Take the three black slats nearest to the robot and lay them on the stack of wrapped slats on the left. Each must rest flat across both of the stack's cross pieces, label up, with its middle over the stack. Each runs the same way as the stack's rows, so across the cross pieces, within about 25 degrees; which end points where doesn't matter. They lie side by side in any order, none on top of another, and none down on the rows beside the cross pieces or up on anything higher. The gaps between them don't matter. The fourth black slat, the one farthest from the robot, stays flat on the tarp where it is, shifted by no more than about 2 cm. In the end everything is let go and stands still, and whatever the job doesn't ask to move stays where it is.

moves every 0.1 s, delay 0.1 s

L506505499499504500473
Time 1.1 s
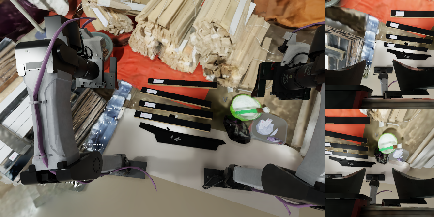C566 R585611308505589545599500490087 L443610322504588548600500491087

L511509498497509500473
L524520496495519501485
L538528495494529502500
L549537493492538502500
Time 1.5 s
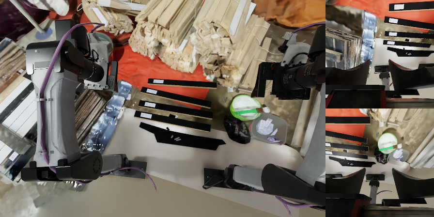C566 R585611308505589545599500490087 L449618321509592539597501476060

L554539491492543503500
L555541490492546504500
L556544491492547505500
L555549492492546507500
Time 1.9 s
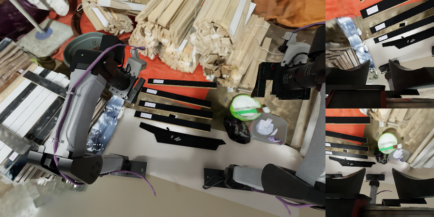C566 R585611308505589545599500490087 L467632317518596522576500435060

L554552492493546508500
L552553491494546510500
L551554492495546511500
L549555493497545512500
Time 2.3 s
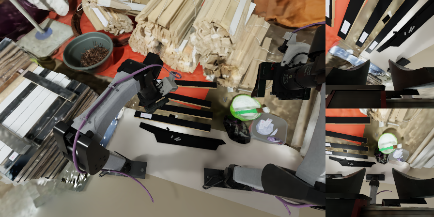C566 R585611308505589545599500490087 L485650313515599504535498406060

L547556493499544512500
L539550494500539511500
L532543496501534510500
L522530499502525507500
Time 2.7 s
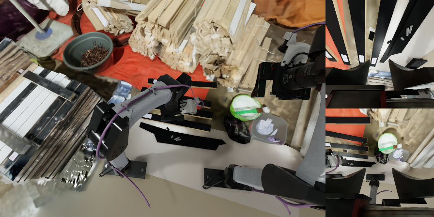C566 R585611308505589545599500490087 L500668311503600497493497400060

L515521500502518505500
L508511501502511503500
L505506502501506502500
L503503502501503501500
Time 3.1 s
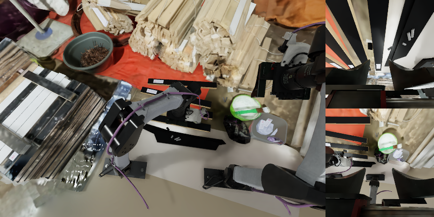C566 R585611308505589545599500490087 L503673310499600498479498402060

L503502501
L503501501
L503501501
L503501501
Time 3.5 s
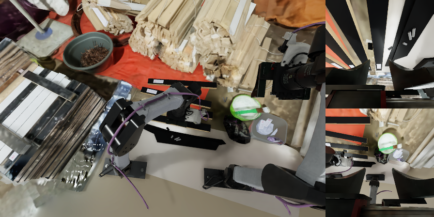C566 R585611308505589545599500490087 L503673310498600498478498403060

L503501500
L502500500
hold
hold
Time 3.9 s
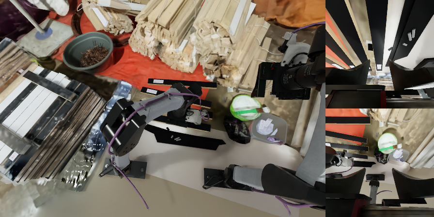C566 R585611308505589545599500490087 L504674310498600498477498403060

hold
L500510499
L498521498
L495530495
L492534492497500503500
L496527496498500502500
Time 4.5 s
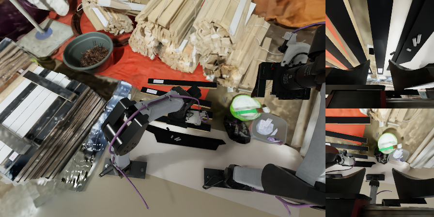C566 R585611308505589545599500490087 L505681311500600500477500403060

L499520499
L500511500
L498506499
L498502499
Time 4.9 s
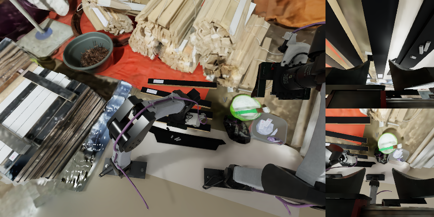C566 R585611308505589545599500490087 L505686311499600499477499403060

L498501499
L498501499
L498501499
L498501498
L498501499
L498501499
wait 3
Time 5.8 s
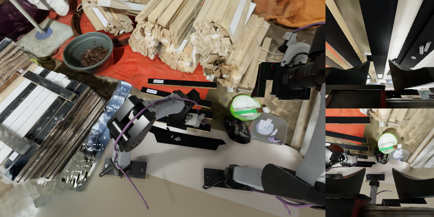C566 R585611308505589545599500490087 L504686311499600499477499403060

hold
hold
L501500500500500500460
L500500500500500500460
L500500500500499500460
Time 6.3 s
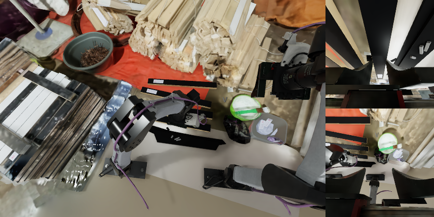C566 R585611308505589545599500490087 L504687311498600499477498403040

L501500500500500500460
L501500500500500500460
L501500500500500500460
L500492501
L500484501
L496465502502498499490
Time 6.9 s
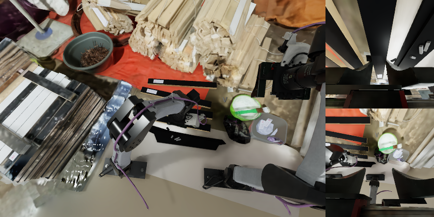C566 R585611308505589545599500490087 L504686311498600498477498403040

L493446503504496498490
L483427508510492495490
L473415515517487492490
L461412516520482492490
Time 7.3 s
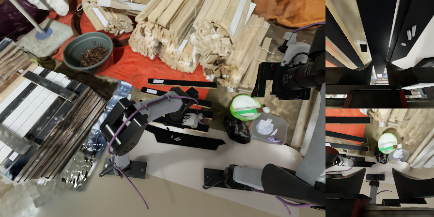C566 R585611308505589545599500490087 L497672308496600498481497402040

L453416514520480495490
L449421510519480497490
L449422511520480498490
L446422511521480498490
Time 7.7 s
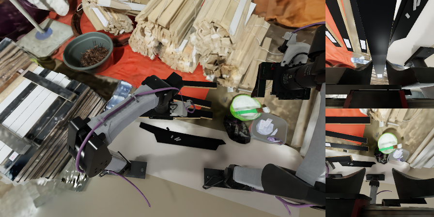C566 R585611308505589545599500490087 L480649310497599512500512401040

L443422510521480499490
L436428509519479501490
L431434508519479502490
L425443506517480503490
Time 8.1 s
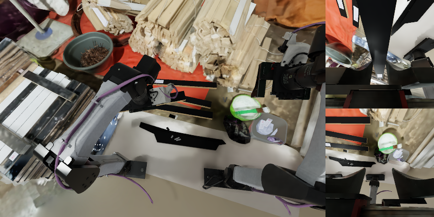C566 R585611308505589545599500490087 L461630312492596525523526406040

L421448503515482504490
L418456501513484505490
L417463500511485506490
L417472499509487506490
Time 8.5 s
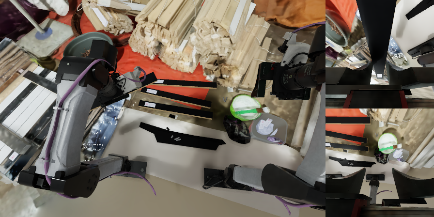C566 R585611308505589545599500490087 L433620313481594530545535418040

L419477500509489505490
L420483502507490504490
L422488504505491503490
L422491505505491503490
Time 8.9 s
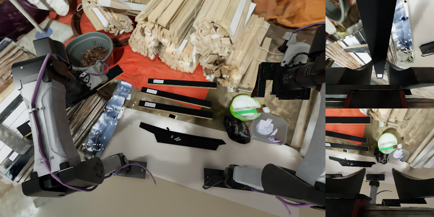C566 R585611308505589545599500490087 L404617313471591530560541431040

L422491505505491503490
L421488505505490504490
L421487505506489505490
L420488505506488505490
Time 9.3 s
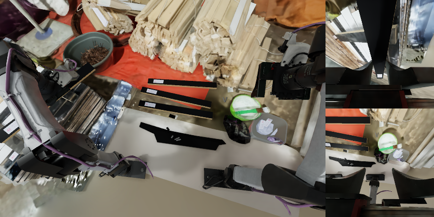C566 R585611308505589545599500490087 L376620313466591525570542442040

L420487504505487505490
L424488504505487505490
L431490501504487504490
L452500499502491501490
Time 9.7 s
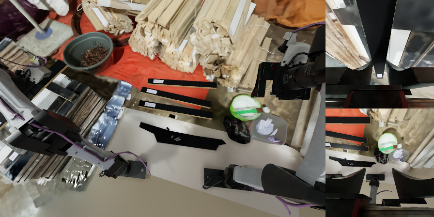C566 R585611308505589545599500490087 L349621315461590521577544454040

L469507499501494499490
L488507498500496498490
L495502500501498499490
L497499499
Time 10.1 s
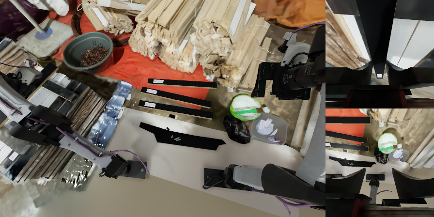C566 R585611308505589545599500490087 L342626315463591517580541456040

L497499499
L497498499
L497499499
L497498499
L497498499
L498499499
hold
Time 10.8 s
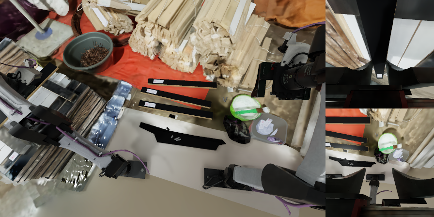C566 R585611308505589545599500490087 L342626315463591518580541456040

hold
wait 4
L500501499
L500503499
L501503499500499500516
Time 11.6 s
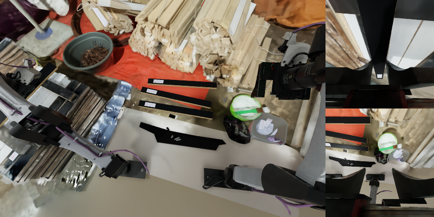C566 R585611308505589545599500490087 L341626315462591518580542458040

L502503499499500499516
L503503499499500499515
L504502501
L506502503498503499500
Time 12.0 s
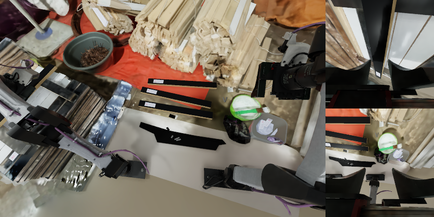C566 R585611308505589545599500490087 L340627314462591518582542460055

L506500503498503500500
L505498503
L504490502500502503500
L502480502502502506500
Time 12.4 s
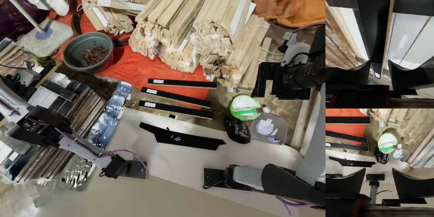C566 R585611308505589545599500490087 L341628313463591517582540460055

L514465503504504509500
L527453503505507512500
L553456505503512509500
L571465506501515505500
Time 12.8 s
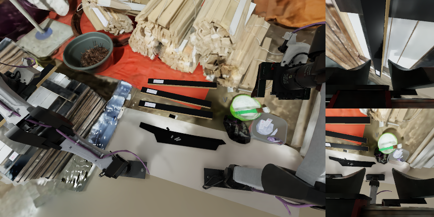C566 R585611308505589545599500490087 L348620315459588523577547458055

L580479507499517502500
L580488508498518500500
L579494507497518499505
L579496506497518499505
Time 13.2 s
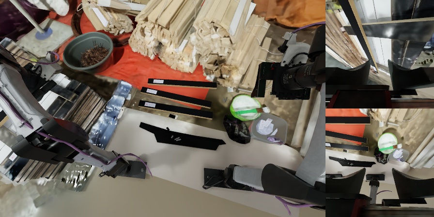C566 R585611308505589545599500490087 L376615318465589531567547442057

L580502504496517498500
L580506502496515498500
L578513501495514498500
L576517501494513498500
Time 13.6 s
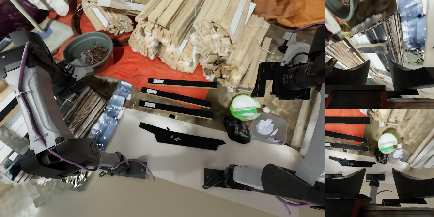C566 R585611308505589545599500490087 L405617322476591534553542426060

L573523500493513497500
L571527500493512498500
L568532499492512498500
L566534501493511498500
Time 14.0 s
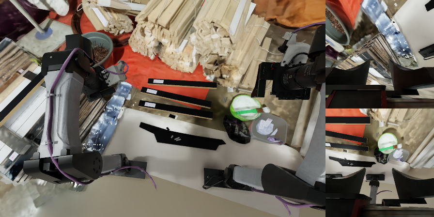C566 R585611308505589545599500490087 L432627323488595529537531412060

L564537503494511498500
L564540503493511499500
L565544503491512500500
L565547504489512500500
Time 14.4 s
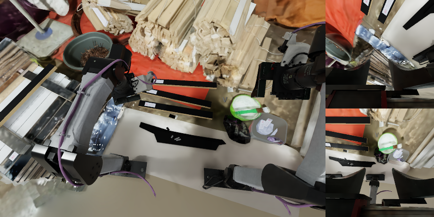C566 R585611308505589545599500490087 L455639324495597524521525405060

L565547504489512500500
L566547503489513500500
L568548502489514500500
L569547503490514500500
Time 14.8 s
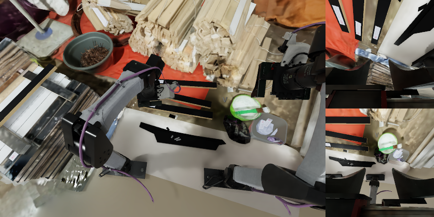C566 R585611308505589545599500490087 L477655325497599512503513401060

L570542507491514499500
L571537509493514498500
L562531509494512498500
L554527507495511498500
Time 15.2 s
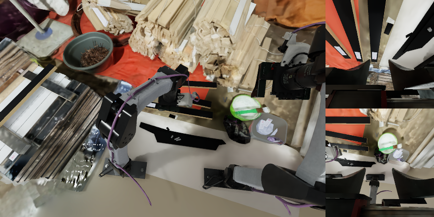C566 R585611308505589545599500490087 L498669326497600502487501401060

L540519506496508498500
L530513505497507499500
L519506505499505499500
L511503503499504499500
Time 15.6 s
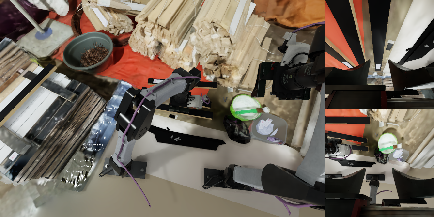C566 R585611308505589545599500490087 L508675328498600499482499402060

L507501501499503500500
L506501501
L506502502
L505502501
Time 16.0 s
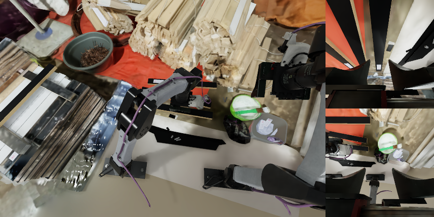C566 R585611308505589545599500490087 L508674328499600499481499402060

L504502500
L503501500
L502500500
hold
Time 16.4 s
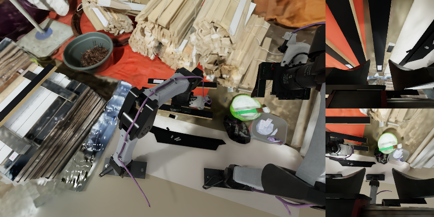C566 R585611308505589545599500490087 L509675329499600499479498402060

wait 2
L498510496
L495520493
L494529491
L493530491
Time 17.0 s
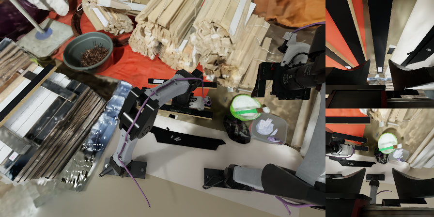C566 R585611308505589545599500490087 L509680328499600499479498402060

L497524498
L499522500
L498517499
L498511499
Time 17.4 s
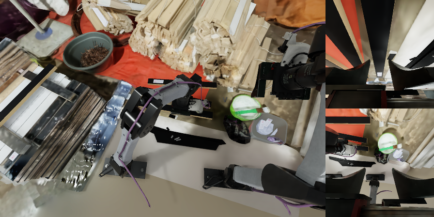C566 R585611308505589545599500490087 L509686328498600498479497402060

L498504500
L499503500
L497503499
L497503498
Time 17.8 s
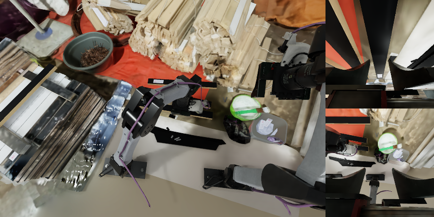C566 R585611308505589545599500490087 L510686328499600498479498402060

L497502498
L498501499
hold
hold
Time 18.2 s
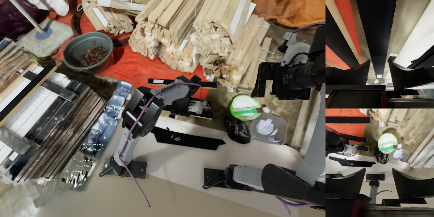C566 R585611308505589545599500490087 L509687328498600498479497402060

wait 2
L499499500501500499460
L500499500501500499460
L498499497499500500460
L498499497499501500460
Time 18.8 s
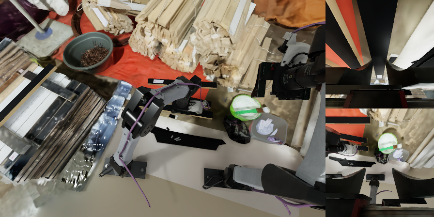C566 R585611308505589545599500490087 L510687328499600499479499402040

L499499498499501500460
L499499498499500500460
L499491498
L500483499
L494463498501498499490
L491443502505496498490
